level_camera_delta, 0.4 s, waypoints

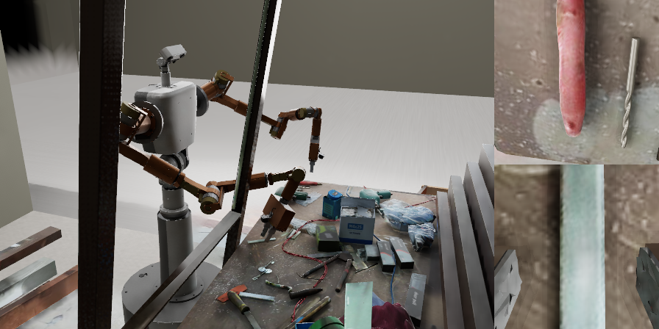R 71 853 1525, -44 88 -15, -30 1 96, 37. L 323 775 2082, -5 100 1, -17 0 -99, 59. Camera 875, 0 34 94, 100 0 0

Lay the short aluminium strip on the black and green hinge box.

R501506500500500500499 L500500500500500500501
